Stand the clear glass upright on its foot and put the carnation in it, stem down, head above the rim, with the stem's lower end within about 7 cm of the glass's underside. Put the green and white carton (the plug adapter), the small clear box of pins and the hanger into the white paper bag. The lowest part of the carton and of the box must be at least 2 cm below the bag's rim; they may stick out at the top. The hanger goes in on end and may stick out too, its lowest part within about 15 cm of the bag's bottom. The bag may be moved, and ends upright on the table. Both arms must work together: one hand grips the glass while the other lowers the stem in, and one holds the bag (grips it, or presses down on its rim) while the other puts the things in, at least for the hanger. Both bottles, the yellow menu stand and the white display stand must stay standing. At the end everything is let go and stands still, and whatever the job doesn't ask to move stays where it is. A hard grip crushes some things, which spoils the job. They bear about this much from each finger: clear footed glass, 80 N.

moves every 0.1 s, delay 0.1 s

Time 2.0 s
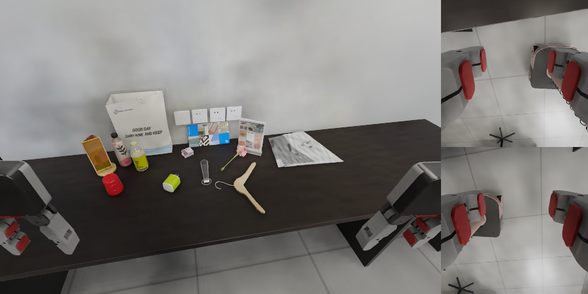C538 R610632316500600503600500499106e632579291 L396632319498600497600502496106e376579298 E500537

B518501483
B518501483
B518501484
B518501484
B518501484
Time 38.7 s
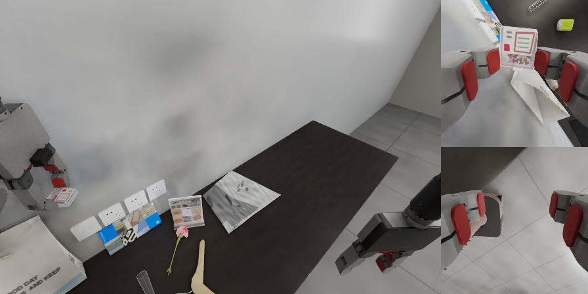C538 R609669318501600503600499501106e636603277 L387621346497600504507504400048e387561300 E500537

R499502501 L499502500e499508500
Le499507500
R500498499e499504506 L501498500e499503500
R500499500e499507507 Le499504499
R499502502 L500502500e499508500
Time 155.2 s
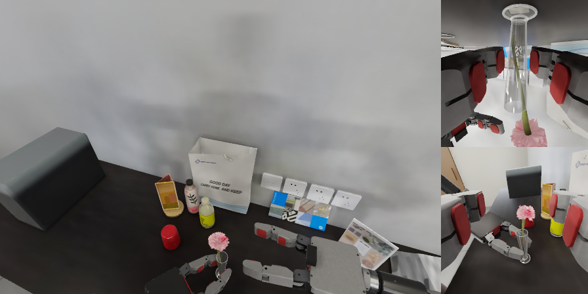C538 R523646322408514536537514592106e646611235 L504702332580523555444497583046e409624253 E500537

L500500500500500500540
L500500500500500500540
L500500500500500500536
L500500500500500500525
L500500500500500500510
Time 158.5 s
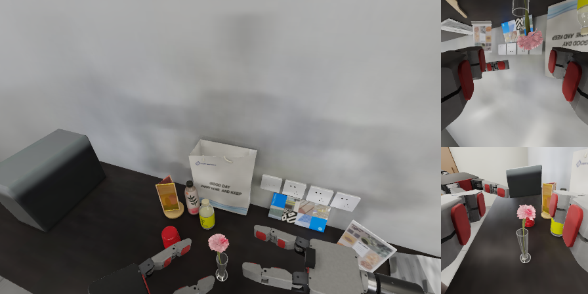C539 R523651320408514536538514592106e643613234 L485654314581522555444498583106e399621198 E500537

L500491498
L501498500
R500504500
R500505500
R500504500
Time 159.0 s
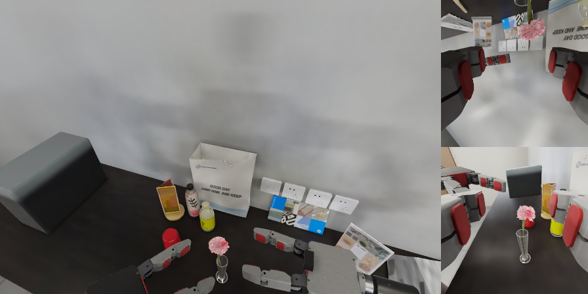C538 R522652325407514535537514592106e642612239 L484654318579523556443497582106e401619200 E500537

R500502499
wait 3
B496497495
B492494490
B489491486
B486488483
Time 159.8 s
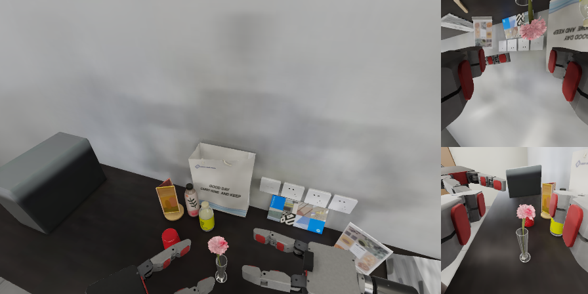C538 R523650320408514536538514592106e642610233 L485651313580523555444497583106e401616197 E500537

B485488482
B485488481
B485488481
B485488481
B485488481
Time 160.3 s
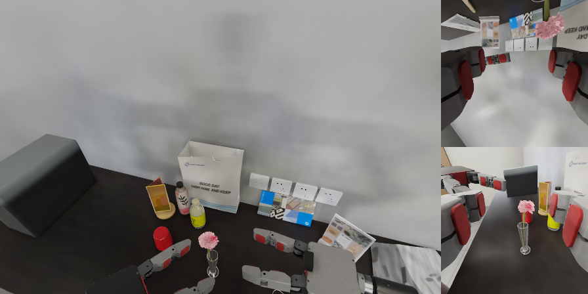C537 R519652322408514536537514592106e638612236 L481653315580523556443497582106e397618198 E500537

B485487481
B485487481
B485487481
B485488481
B485488481
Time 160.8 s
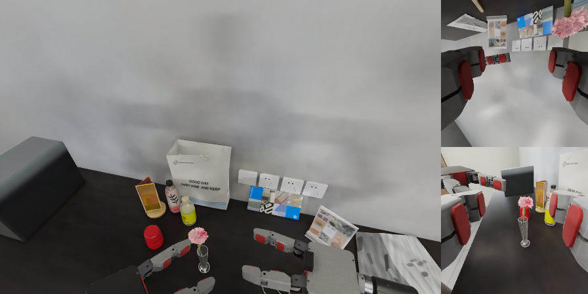C538 R524655323408514537539514591106e642615235 L486656316580523555444497583106e401621200 E500537

B485488481
B485488481
B485488482
B485488481
B485487481
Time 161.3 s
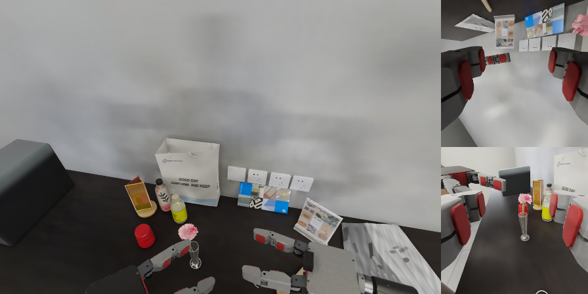C538 R523655321408514536538514591106e642615234 L485656314580523555444497583106e400621198 E500537

B485487481
B486486481
B486486481
B487485481
B487485481
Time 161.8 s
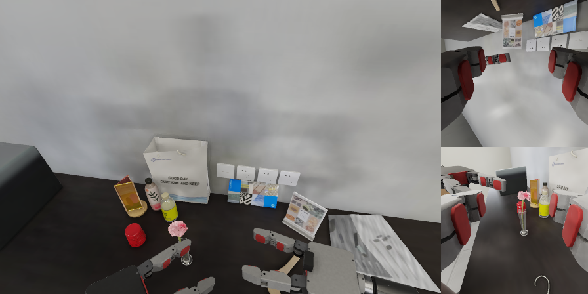C538 R526649323408514536538514591106e645609235 L488651316580523555444497583106e403616200 E500537

B487485481
B487485481
B487486481
B487486481
B487486482
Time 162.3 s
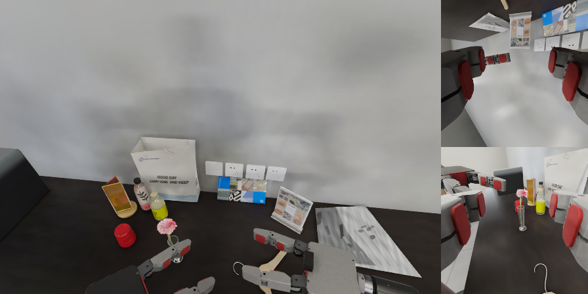C538 R524655320408514536538514592106e642616233 L485657313580523555444497582106e401622196 E500537

B488485481
B488485481
B487485481
B487485481
B487485481
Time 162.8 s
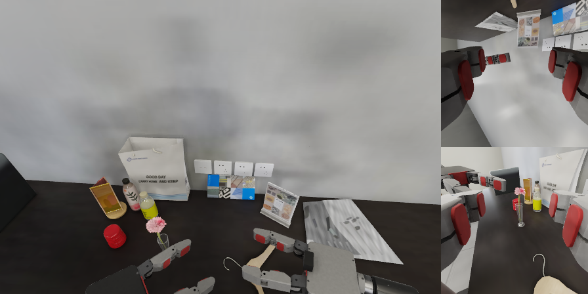C538 R524653323408514536538514592106e643613236 L486654316580523555444497583106e402619199 E500537

B487485481
B487485481
B487486481
B487486481
B488485481
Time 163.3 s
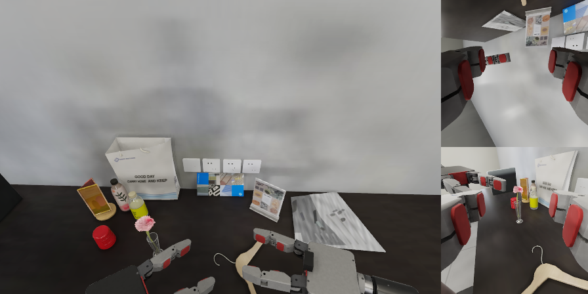C538 R524654322408514537539514591106e641614234 L485656315580523555444497583106e400620199 E500537

B489484481
B490484482
B490483482
B490484481
B490483481
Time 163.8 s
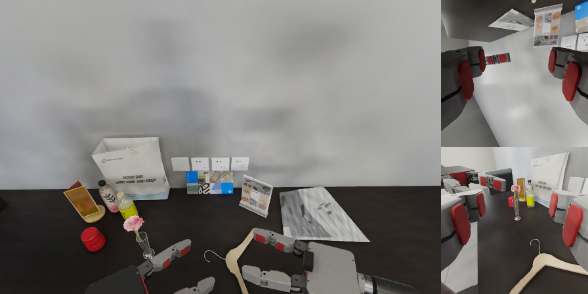C538 R523655324408514536538514592106e641615237 L485656317580523555444497583106e400621200 E500537

B490483481
B490483481
B489483481
B489484481
B489484481
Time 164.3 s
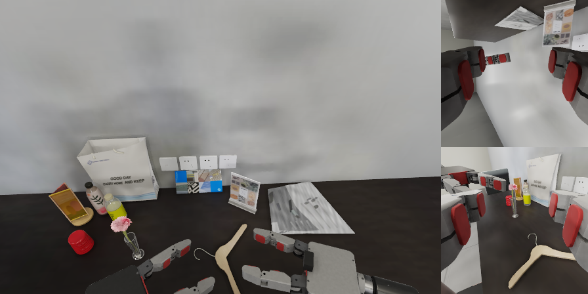C539 R528652324407514535537514592106e647612238 L489654317580523556443497582106e406619199 E500537

B490484481
B490484481
B490483481
B490483481
B490483482
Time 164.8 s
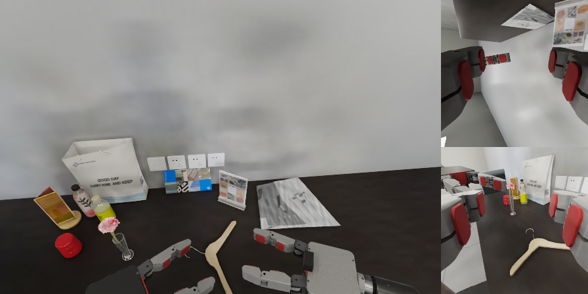C537 R523654323408514536538514591106e642614236 L485656316580523555444497583106e400620200 E500537

B490483481
B490484481
B490484481
B491483481
B491483481
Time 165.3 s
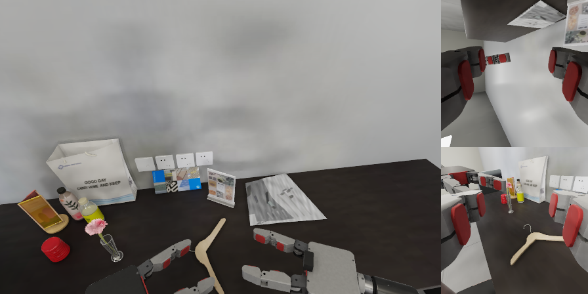C538 R525657322408514535537514592106e644617236 L487659315580523556443497582106e403623198 E500537

B492482481
B492482481
B493482481
B493482481
B493482481
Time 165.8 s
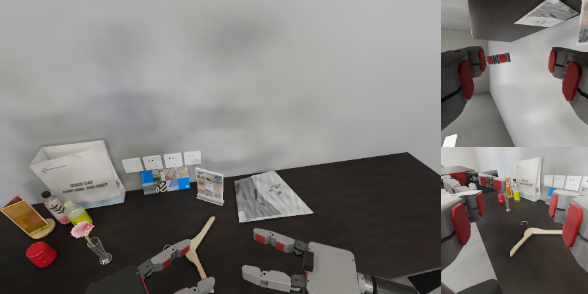C538 R526655322407514535537514592106e646615236 L488657315580523556443497582106e405621197 E500537

B493482481
B492482481
B492482481
B492482481
B493482481
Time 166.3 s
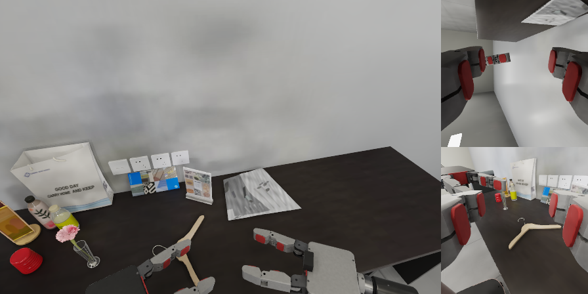C539 R524653323408514537539514591106e641613235 L485654316581523554445497583106e399619201 E500537

B493482482
B493482482
B493482481
B493482481
B493482481
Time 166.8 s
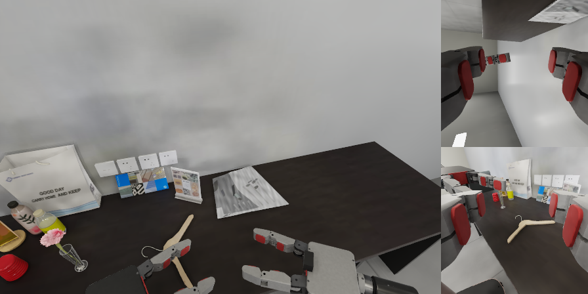C538 R524653322408514536538514591106e642613235 L486655316580523555444497583106e401620199 E500537

B493482481
B493482481
B494481481
B494481481
B495481481
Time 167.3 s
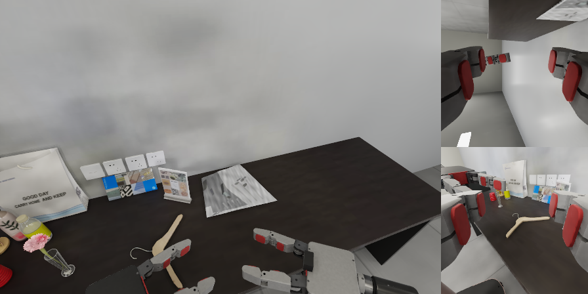C538 R526654323407514535537514592106e646614238 L488655316579523556443497582106e405620199 E500537

B495481481
B496481481
B496481481
B496481481
B496481481
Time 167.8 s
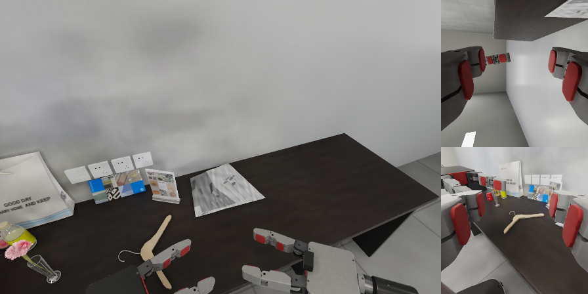C538 R529655320408514536538514591106e648615233 L491657313580523555444497583106e407621196 E500537

B496481481
B496481481
B496481481
B496481482
B496481482
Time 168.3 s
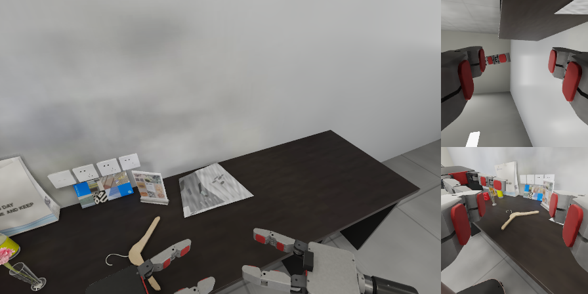C539 R525654322408514536537514592106e644614236 L487656315580523556443497582106e403620198 E500537

B496481481
B496481481
B496481481
B495481481
B495481481
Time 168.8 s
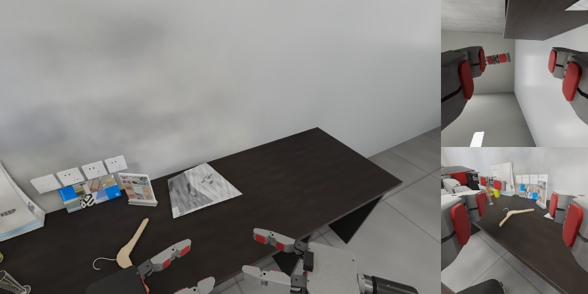C538 R526654323407514535537514592106e645614238 L487656315579523556443497582106e405620197 E500537

B496481481
B497486486
B498490491
B499495495
hold
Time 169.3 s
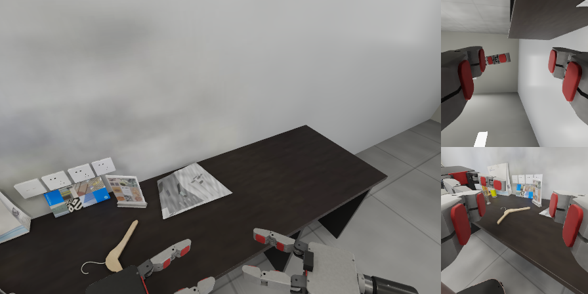C538 R523654320408514536537514592106e641614234 L484656313580523556443497582106e400620196 E500537

hold
hold
hold
R499500505e499500502
R498499516500503500500e496502505
R496498530501506499500e492505508
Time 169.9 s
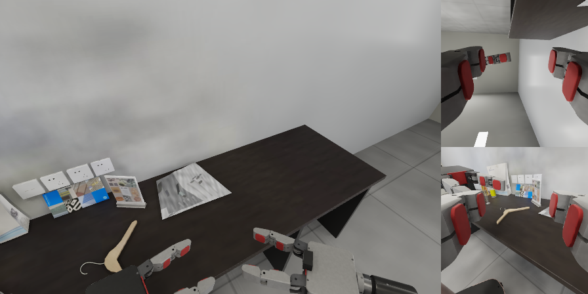C538 R522655323408515537539514591106e640615236 L484656313580523556443497582106e400620196 E500537

R493496542501508499500e488507513
R490493553501510499500e483508519
R487491560501511499500e479508524
R485488564500511499500e476507529
R482484565499510499500e473505533
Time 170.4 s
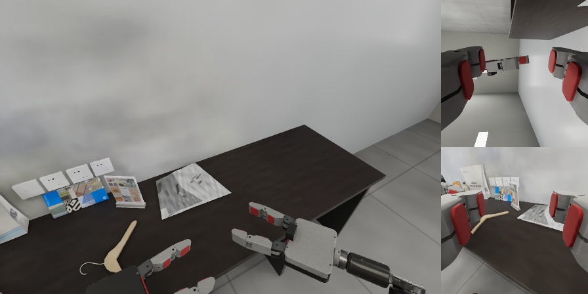C538 R517652352417517554556512582106e631618246 L484656313580523556443497582106e400620196 E500537

R478480563499510498500e470502536
R474478559499509497500e468499537
R470475551499508497500e467494538
R468473545499507496500e466490538
R465471536498504496500e467485538
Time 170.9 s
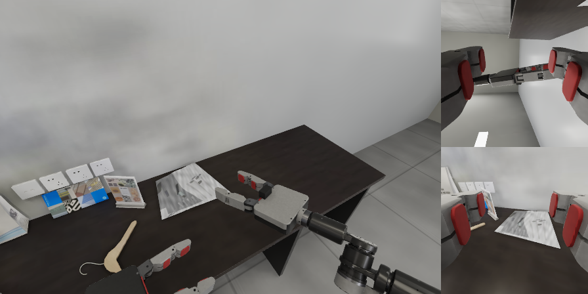C538 R505642382429523566570511571106e615617264 L484656313580523556443497582106e400620196 E500537

R464470528498503495500e467482536
R464469519498502495500e468480532
R467469513500501493500e470478528
R471473507500501493500e473478524
R476476503500501494500e477480519
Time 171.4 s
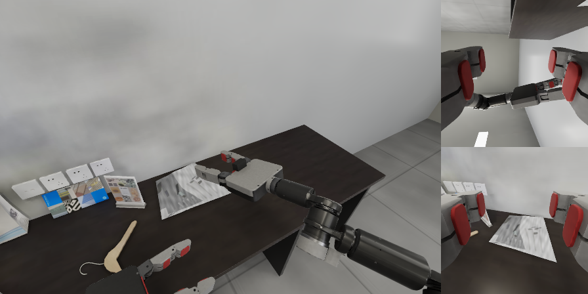C538 R488628392435533569574504567106e600608280 L484656313580523556443497582106e400620196 E500537

R481480501500500495500e482482514
R486485500500500496500e486486510
R492491500e492492505
R496495499e498497502
R500499500
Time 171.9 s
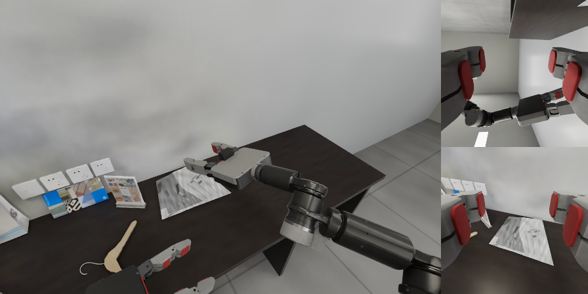C538 R482622392438537569574500567106e593602285 L484656313580523556443497582106e400620196 E500537

hold
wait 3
L502502499500501501500e500501502
L508512496499504503500e502504508
L516524494498508506500e505508517
L522535492498511510500e507511525
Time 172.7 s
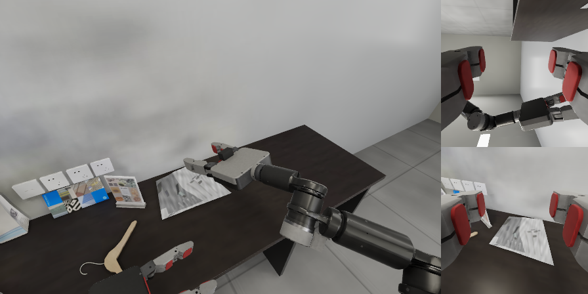C538 R482622392438537569574500567106e593601286 L487661312582528551448496585106e402622201 E500537

L523544490497513513500e509512531
L520551490496515516500e512513538
L513556493496516519500e513511544
L501558498497515522500e514508548
L487556505497514526500e515505550
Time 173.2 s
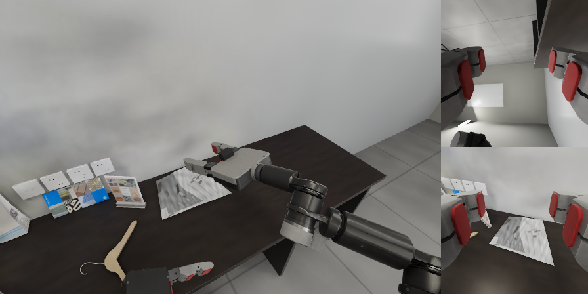C538 R483622392438537569574500567106e593601285 L495690306578557525476491597106e408627220 E500537

L473550514498512529500e515501553
L459539525500510530500e515496552
L447527533501507530500e514492549
L440512541503503530500e513489546
L438498544504501528500e512487541
